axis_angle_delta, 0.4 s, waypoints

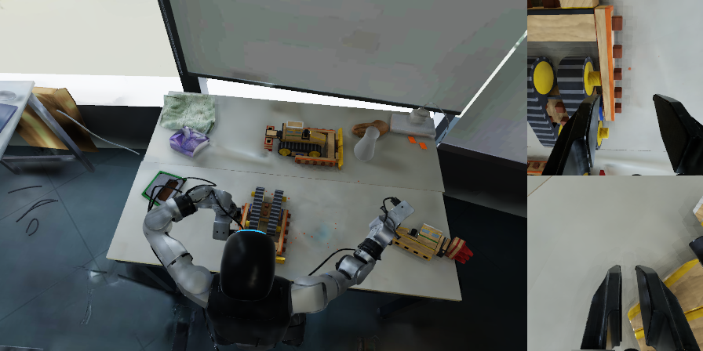R 321 -483 40, 45 -58 -68, -79 -61 0, 9. L 257 89 108, 9 -11 -99, 15 98 -9, 40. Camera -153 -39 1107, 51 3 -86, 7 -100 0

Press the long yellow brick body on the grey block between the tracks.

right position: -4.0 1.6 -0.2; rotation: -0.14 0.03 -0.99 6.1
left position: 0.0 0.0 0.0; gripper: 4.0
